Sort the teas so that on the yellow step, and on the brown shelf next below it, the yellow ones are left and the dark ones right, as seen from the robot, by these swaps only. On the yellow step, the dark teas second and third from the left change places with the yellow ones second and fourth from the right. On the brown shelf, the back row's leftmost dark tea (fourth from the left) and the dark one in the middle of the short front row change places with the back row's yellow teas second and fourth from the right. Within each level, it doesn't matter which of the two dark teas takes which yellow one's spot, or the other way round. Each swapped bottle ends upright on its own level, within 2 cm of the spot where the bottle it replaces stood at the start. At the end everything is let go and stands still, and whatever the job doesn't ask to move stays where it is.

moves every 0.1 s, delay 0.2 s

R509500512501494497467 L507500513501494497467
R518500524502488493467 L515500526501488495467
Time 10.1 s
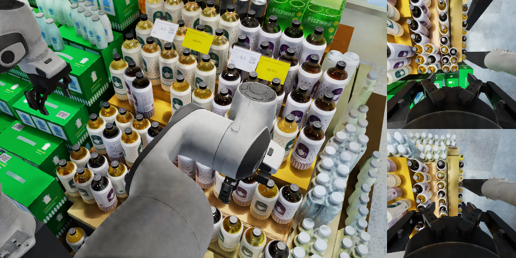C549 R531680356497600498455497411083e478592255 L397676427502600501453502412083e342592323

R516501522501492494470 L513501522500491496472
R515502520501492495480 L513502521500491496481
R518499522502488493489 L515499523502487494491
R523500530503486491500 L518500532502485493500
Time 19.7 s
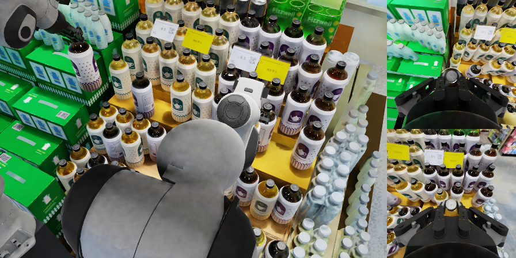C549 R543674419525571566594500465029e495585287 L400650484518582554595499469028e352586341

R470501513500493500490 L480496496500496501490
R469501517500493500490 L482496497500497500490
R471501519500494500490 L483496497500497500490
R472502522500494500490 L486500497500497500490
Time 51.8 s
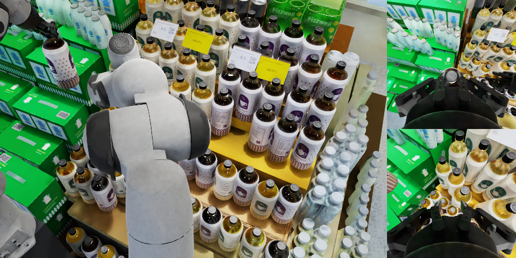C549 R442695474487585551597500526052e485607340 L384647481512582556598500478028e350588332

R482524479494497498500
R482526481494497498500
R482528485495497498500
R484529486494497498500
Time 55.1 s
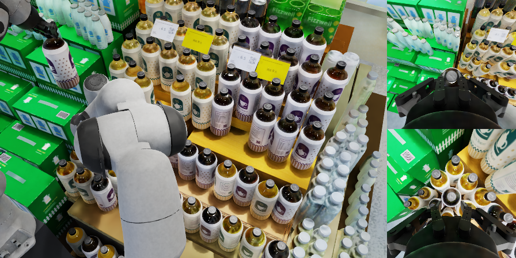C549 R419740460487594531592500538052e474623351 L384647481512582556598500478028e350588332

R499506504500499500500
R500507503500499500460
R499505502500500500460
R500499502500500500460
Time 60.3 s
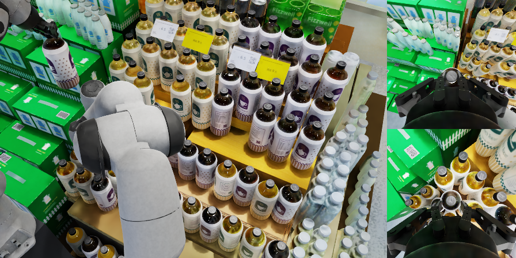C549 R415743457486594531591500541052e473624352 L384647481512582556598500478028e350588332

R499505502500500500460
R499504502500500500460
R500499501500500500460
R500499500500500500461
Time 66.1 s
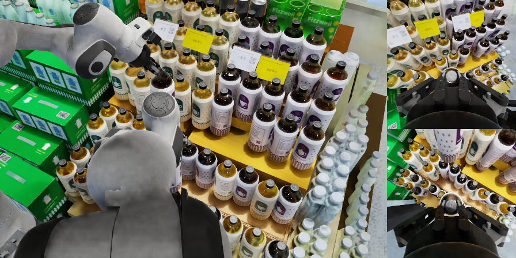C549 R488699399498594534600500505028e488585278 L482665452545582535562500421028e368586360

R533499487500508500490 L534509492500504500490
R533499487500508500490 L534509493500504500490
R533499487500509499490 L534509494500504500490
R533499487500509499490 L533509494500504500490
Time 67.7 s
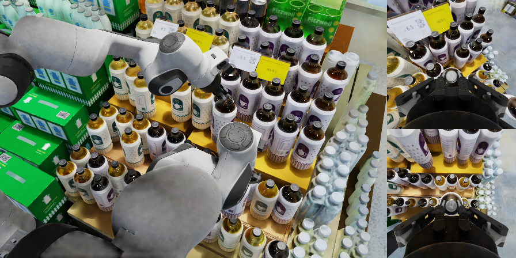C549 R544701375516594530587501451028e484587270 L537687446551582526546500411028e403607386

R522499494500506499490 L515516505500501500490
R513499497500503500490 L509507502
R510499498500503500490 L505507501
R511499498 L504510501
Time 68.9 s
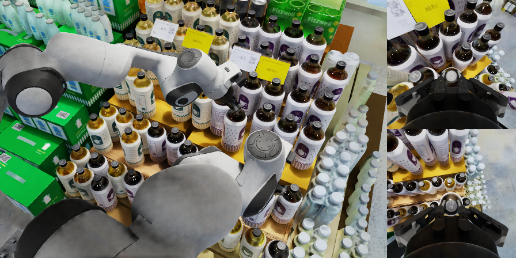C549 R558701370521594527580500439028e485586273 L545699448551582525545499411028e411617390

R502499501 L499504500
R502499502 L499504500
R502499502 L499504500
R502499502 L499504500
L499504500
L499504500
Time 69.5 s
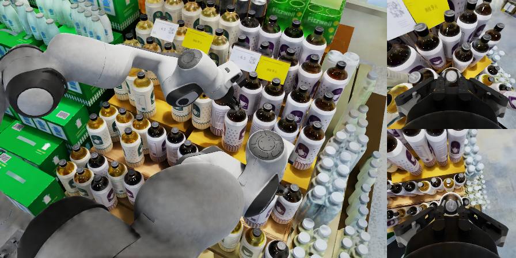C549 R559701370521594527580500440028e485586274 L545699448551582525545500411028e411617390

L499504500
L499504500
L499504500
L499504500
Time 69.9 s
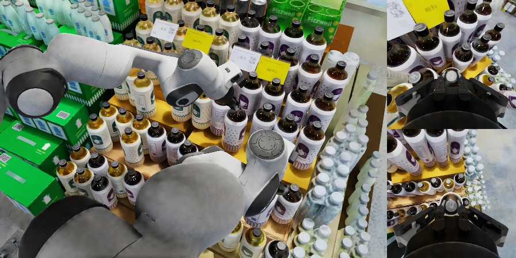C549 R559701370521594527580500439028e486586274 L545699448551582526545500411028e411617390

L499504500500500500524
L499503500500500500524
L496496497500500500524
L493487493500500500515
L485481483500501501506
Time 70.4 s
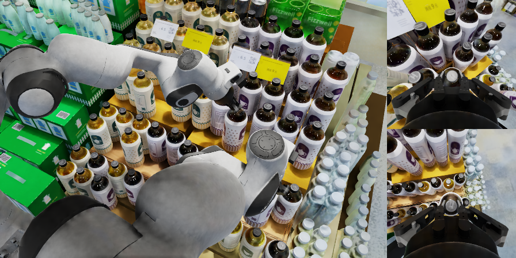C549 R559701370521594527580500439028e486586274 L544698448552582526545500411049e410615389

L479484476
L478495470498502502500
L479503469498503503500
L482514471497504505500
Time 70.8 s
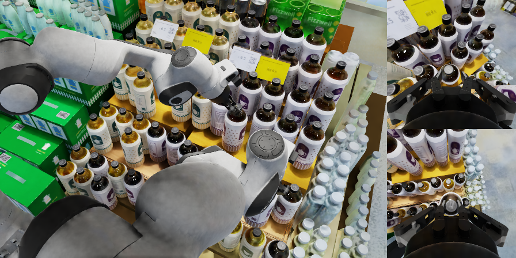C549 R559701370521594527580500439028e486586274 L538693441551583525544501410052e406609385

L485519472497503505500
L487521474497503505500
L490525477497503506500
L492528480497502507500
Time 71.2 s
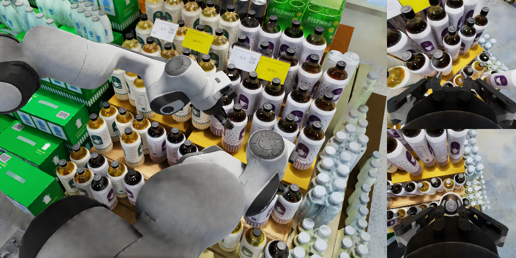C549 R559701370521594527580500439028e486586274 L532702428545587519539500408052e404606382

L494530483497502507500
L498532484498502505500
L499532487498502505500
L499530490498502505500
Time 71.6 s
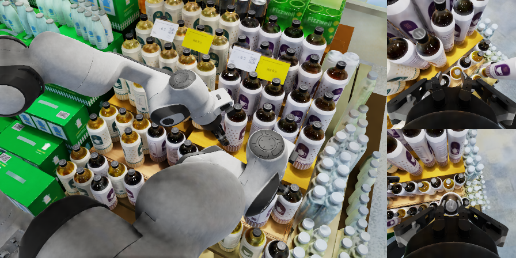C549 R559701370521594527580500439028e486586274 L530713422538591515537500407052e406608382

L500516494499501503500
L500510496500501502500
L500511495500500502500
L500512495
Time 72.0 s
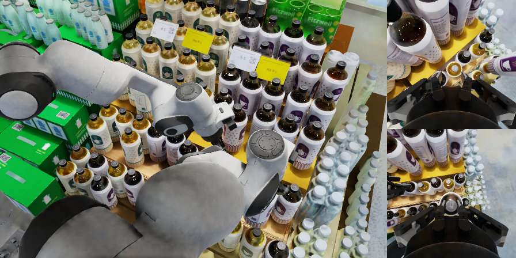C549 R559701370521594527580500439028e486586274 L530721419534593513535500406052e410612383

L501512497
L500508498499501501500
L499510496
L501509496
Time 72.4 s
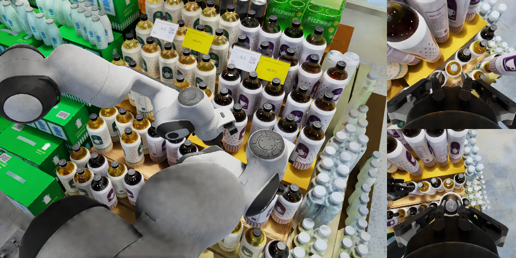C549 R559701370521594527580500439028e486586274 L530727418532594512535500406052e412614383

L501507497
L500507497
L500507497
L500507497
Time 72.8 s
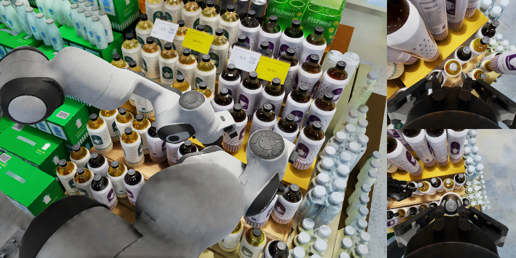C549 R559701370521594527580500439028e486586274 L530730417532594511534500406052e413615384

L500504498
L500502498
hold
hold
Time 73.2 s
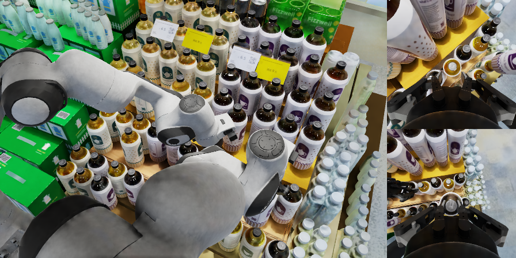C549 R559701370521594527580500439028e486586274 L530731416532594511534500406052e414617384

hold
L504506501
L508512503
L515524504
L519530505500501500500
L517525504
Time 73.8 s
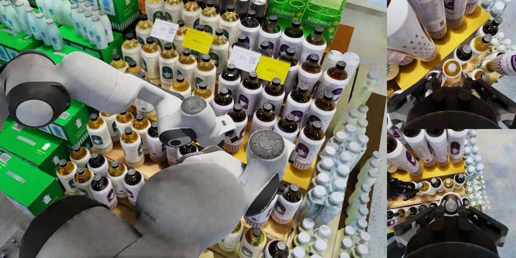C549 R559701370521594527580500439028e486586274 L533736417532594511534500406052e417620384

L510515503
L505508503
L502505501500500500460
L502504500500500500460
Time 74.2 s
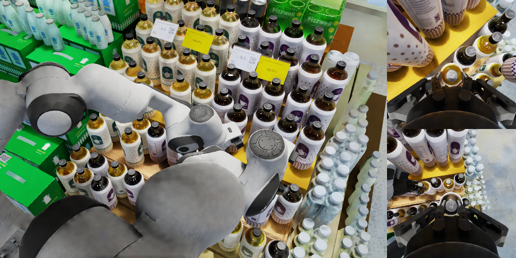C549 R559701370521594527580500439028e486586274 L537744418532594511534500406052e421628386

L501500500500500500460
L500498500500500500462
L499499500500500500471
L499499500500500500472
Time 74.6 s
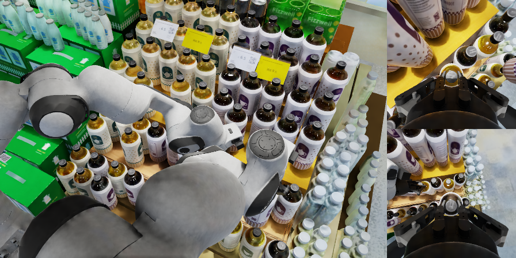C549 R559701370521594527580500439028e486586274 L538745418532594511534500406028e422629386

L499499500500500500472
L500499500
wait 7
L499492499
L498486497
L495474493500501500490
L494467489
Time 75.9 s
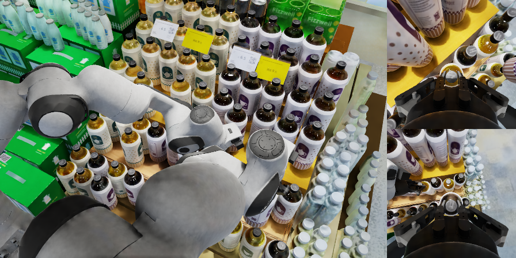C549 R559701370521594527580500439028e486586274 L537743418531594511534500406028e421626385

L491462484500502500490
L489461483
L485459482500502499490
L482458481500503499490
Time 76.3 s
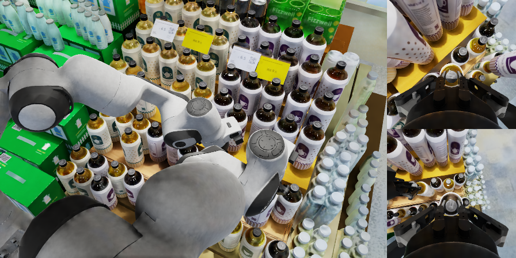C549 R559701370521594527580500439028e486586274 L533729412531594511532501405028e415616381

L482466485
L484476489
L493490496
L500497499
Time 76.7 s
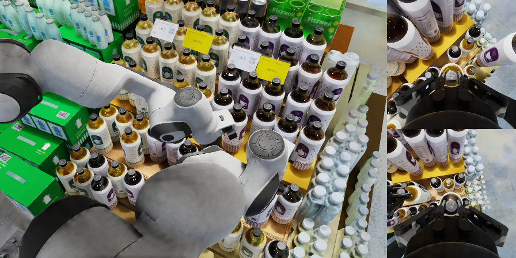C549 R559701370521594527580500439028e486586274 L526715406532594511530501405028e406606377

L504498500
L504498500
L504497500
L504497500
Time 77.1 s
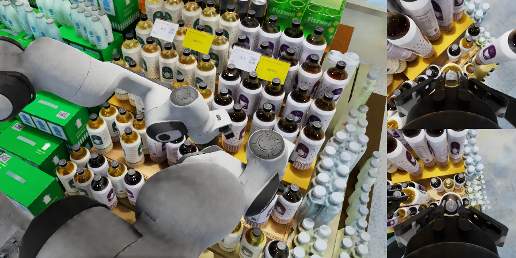C549 R559701370521594527580500439028e486586274 L525715405532594510530501404028e405604376

L503498500
hold
hold
hold
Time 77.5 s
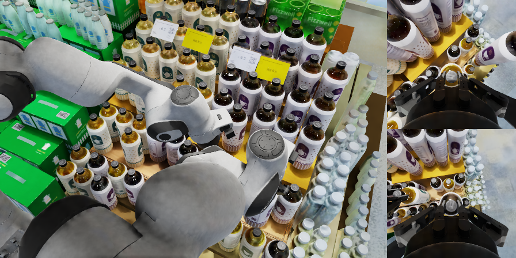C549 R559701370521594527580500439028e486586274 L526715405532594510529500404028e405604376

hold
hold
hold
hold
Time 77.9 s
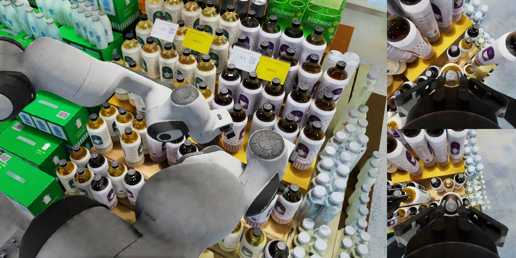C549 R559701370521594527580500439028e486586274 L526714405533594510529500404028e403603376

L487492498
L475484495
L465478492
L477486494
L479493498499499500490
L474496502
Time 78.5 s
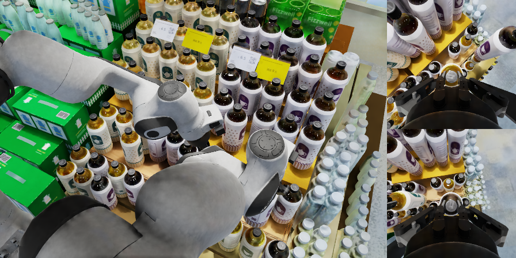C549 R559701370521594527580500439028e486586274 L516707403532594511529501404028e396597372

L464491504500498500490
L461491505500497500490
L465495505500496500490
L466499507500496499490
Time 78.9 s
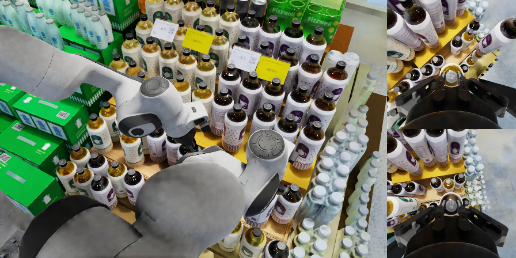C549 R559701370521594527580500439028e486586274 L504705405531594511532501405028e388592369

L465499509500496499490
L465497509500496499490
L466498510500496500490
L466499511500496500490
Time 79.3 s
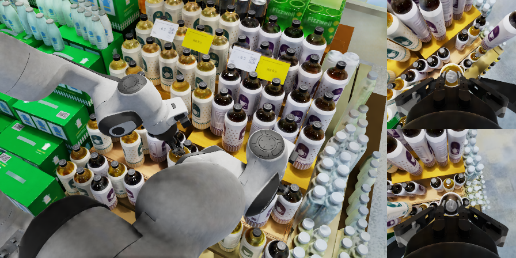C549 R559701370521594527580500439028e486586274 L490705408531594513538500407028e379589364

L466499511500495500490
L466500511500495499490
L466499511500495499490
L467499511500494499490
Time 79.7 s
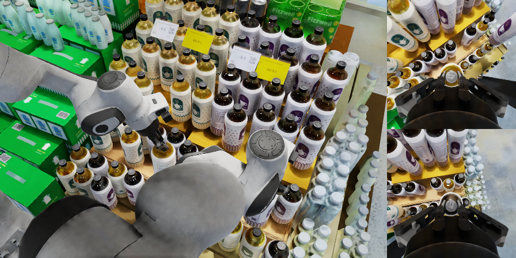C549 R559701370521594527580500439028e486586274 L476705412530594515544500410028e371586359

L466499512500494500490
L467499512500494500490
L466499512500494500490
L466498513500493499490
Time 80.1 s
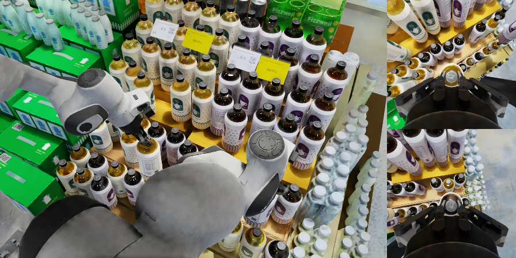C549 R559701370521594527580500439028e486586274 L460705418528594518553500415028e363585353

L466498512500493499490
R495500503500499500490 L467498512501493499490
R491500507500497500490 L467498512501493500490
R488500510500497500490 L467497513500492500490
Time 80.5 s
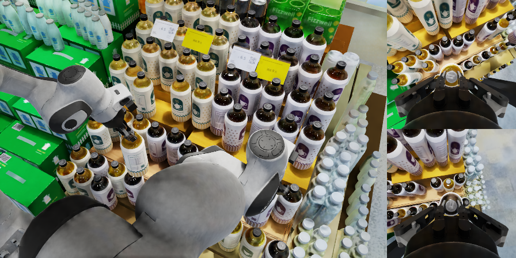C549 R559701371521594527580500440028e486586274 L448705422527594520560500420028e357585349

R482501515500494500490 L467497514500492500490
R477501521500492500490 L467496515500492500490
R473501525500491501490 L468496514500492500490
R475502526500492500490 L469497517500491500490
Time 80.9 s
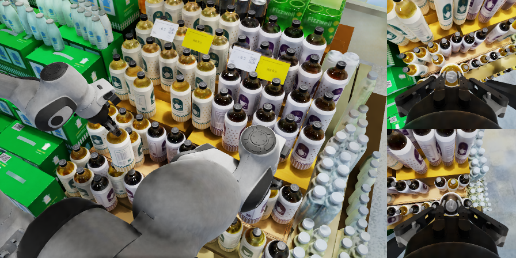C549 R549701378518594529586500448028e487586275 L433705428524594524570500429028e352586343

R477504525500492500490 L470498519500490500490
R476506525500492500490 L471499520501490500490
R478508527501492501490 L474501523501491500490
R481510528501493500490 L477502526501491499490
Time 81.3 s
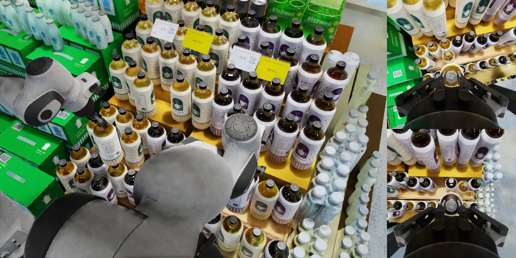C549 R539703388514594531591499459028e490585281 L420704436520594527579500439028e351586341

R483511528501493500490 L479504528500491499490
R487516527500495500490 L488510530500493500490
R490519527500496500490 L496514531500495500490
R494521527500497500490 L502516532500495500490
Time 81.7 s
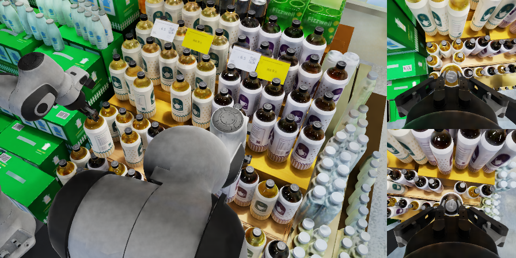C549 R532707397512594532594500467028e494585290 L412706445518594529585500448028e354586346

R498525525 L504521527500497500490
R502527522500499500490 L506526521
R505529520 L509530517
R507530518 L508532515
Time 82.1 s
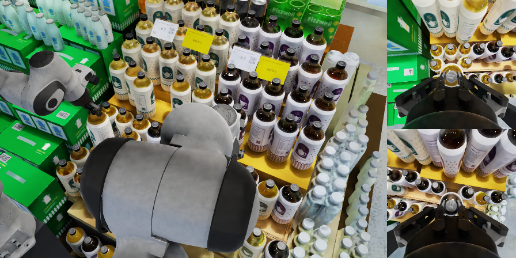C549 R531719408510594532595500470028e500589307 L414717456516594529587500451028e363586364

R508529516 L506531514
R508530514 L506531511
R507529512 L505531509
R506525510 L504525508
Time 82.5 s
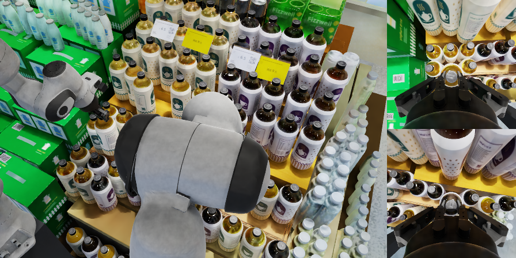C549 R534731415510594532595500470028e506594320 L416731461516594529587500451028e370590379

R505519506501501500490 L503520506
R503510503 L501510503
R501508502 L501509502
R501509502 L501508502
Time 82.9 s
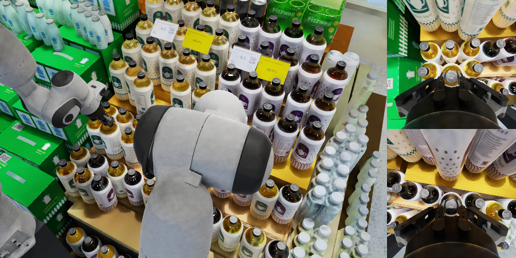C549 R536738417511594532595500470028e509599328 L417738463516594529587500451028e375594388

R502509501 L501508502
R502508500 L501508502
R501505500 L500505502
R500506501 L500507502
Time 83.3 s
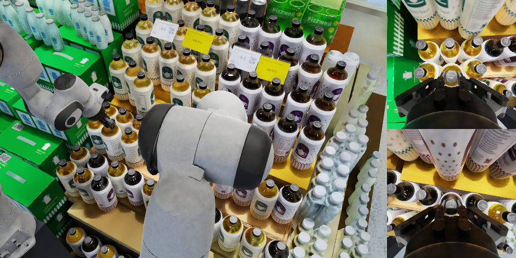C549 R537741418511594532595500470028e510601330 L418741463516594529587500451028e377597391

R500509501 L501508502
R501508501 L501507502
R501506500 L500506502
R501503500 L499503501
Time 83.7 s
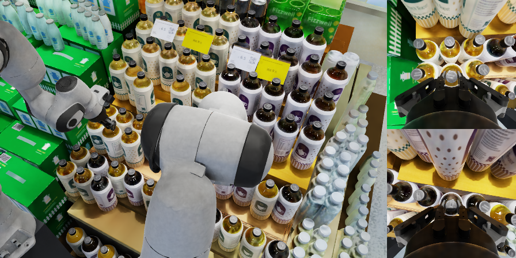C549 R537744419511594532595500470028e510602332 L418744464516594529587500451028e378598393

R500502499
R499502498
R499502498
R499502498
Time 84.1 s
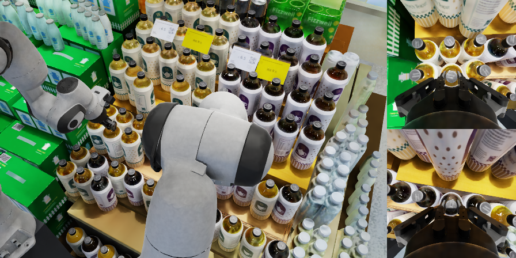C549 R537744419511594533595500470028e510603333 L418745464517594529587500451028e379599394

R499502498
R499502498
R499502499
R499502499
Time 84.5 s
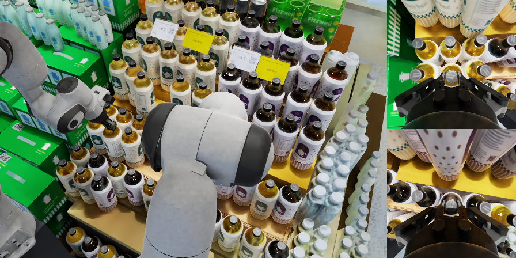C549 R537744419511594533595500470028e510603333 L418745464516594530587500451028e379599394

R500502499
R500502499
R500502499
R500502499
R500502499
R500502499499501500524 L500500500500499500524
R500501499499501500524 L500499500500499500524
R500493497499501500524 L501491498500500500524
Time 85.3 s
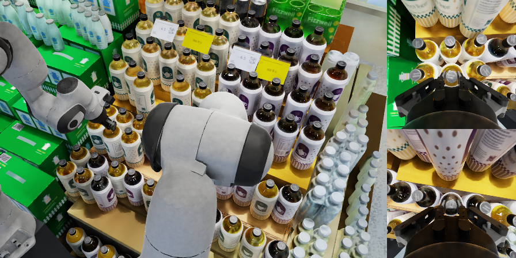C549 R537744419511594533595500469028e510603333 L418745464516594530587500452028e379598393

R502483496500500500516 L500486495499501500515
R508472487500502500507 L509476493500503500506
R512469479500504500500 L517471493501504500500
R519474476500505500500 L526476492502505498500
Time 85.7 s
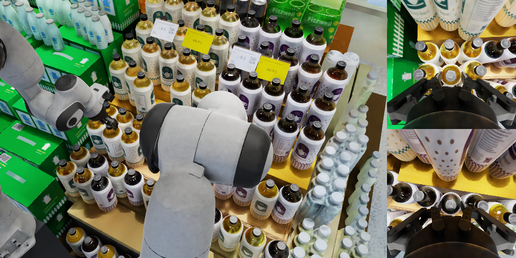C549 R539738416512594532594500467052e510599327 L420736463518593531586501449052e377595388

R520480476499506501500 L529484492503505497500
R524489477499506501500 L530495495505506496500
R526491476500507500500 L534499495507506495500
R525494477500507500500 L536501495507506495500
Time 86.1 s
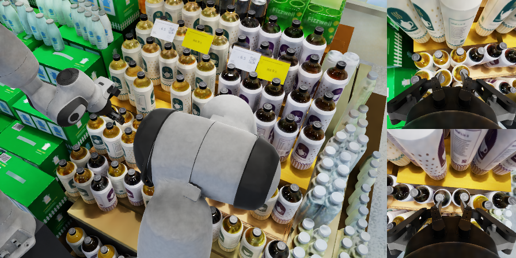C549 R548731408514594531591500459052e510594319 L431729461524591534582500443052e377593383

R526496477500507500500 L534505497506506495500
R525498480500506500500 L531506499505505496500
R521500482500505500500 L526509500504504496500
R515500486500505500500 L522508498503503497500
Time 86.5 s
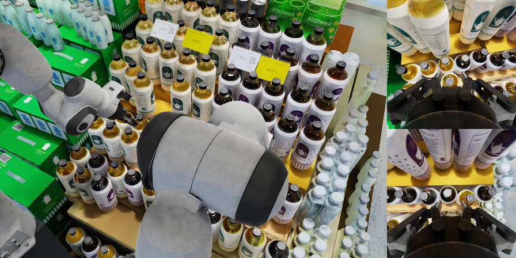C549 R559730399517594529587500450052e511593315 L445729460534585540577500436052e383596385

R508499492 L513505499
R508499494500502500500 L510504500501501500500
R507499494500502500500 L510505500501502500500
R507499494 L509506499
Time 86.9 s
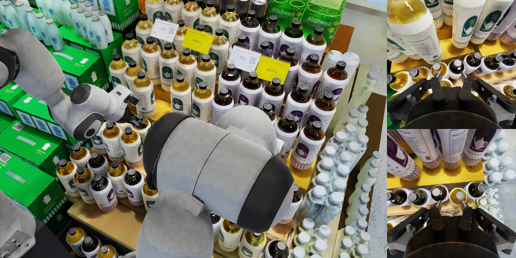C549 R564730395518594529584500446052e513593314 L451730459537583542574500433052e388599387

R505500495 L507507500
R505500496500501500500 L506505500500501500500
R507500494500502500500 L509505500
R506500495 L508506499
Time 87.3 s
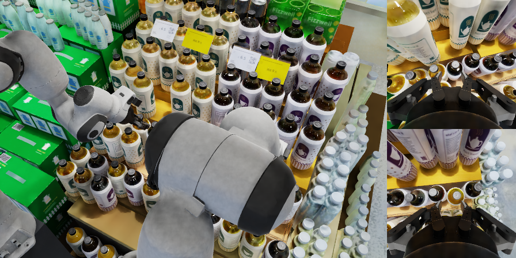C549 R566731393519594528583500444052e513593313 L455731459538582542573501432052e389600388

R505500496500502500500 L508505499500501499500
R506501496 L507505499
R503500498 L504505500
L501504501
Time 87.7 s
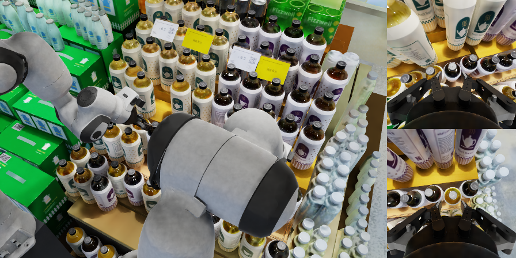C549 R569731391520594528581500442052e514593313 L458732458540582542572500430052e391601388

L501503500
L500503500
L500503500
L500503500
L501503499
hold
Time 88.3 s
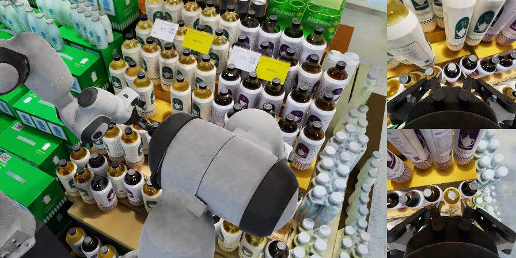C549 R569731391520594528581500442052e514593313 L458733459540582542572500431052e391601389

hold
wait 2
R503506503 L504505505
R506513506 L508509509
R511524513 L515519515
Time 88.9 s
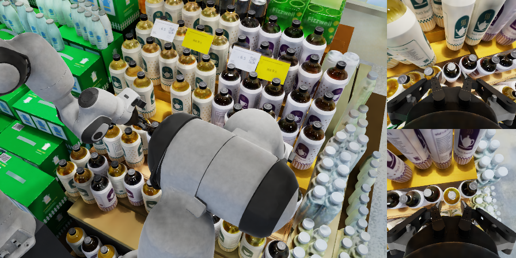C549 R569731391520594527581500442052e515594315 L458733459540582541572500431052e393603391

R514531516 L518524517
R512525513 L515521514
R507516508 L509513508
R504509504 L503508503
